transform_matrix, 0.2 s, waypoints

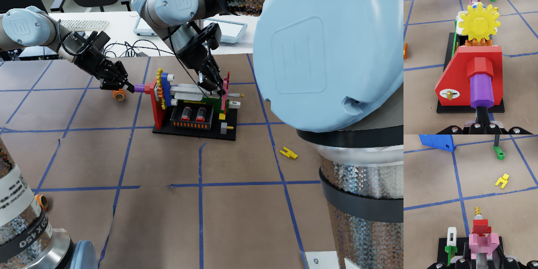R 544 -73 171, -10 -59 -80, -99 17 0, 28. L 589 214 145, -14 -73 -67, -98 19 0, 0. Camera -16 -11 612, 65 0 -76, -2 -100 -2
right matrix: -0.134 -0.986 -0.102 0.544 -0.788 0.168 -0.593 -0.073 0.601 0.001 -0.799 0.171; gripper: 0.028
left matrix: -0.125 -0.982 -0.139 0.589 -0.655 0.187 -0.732 0.214 0.745 0.000 -0.667 0.145; gripper: 0.000

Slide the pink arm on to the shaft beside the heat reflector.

right matrix: -0.137 -0.986 -0.098 0.547 -0.785 0.169 -0.597 -0.049 0.604 -0.005 -0.797 0.170; gripper: 0.000
left matrix: -0.124 -0.984 -0.127 0.589 -0.653 0.177 -0.736 0.215 0.747 -0.008 -0.665 0.146
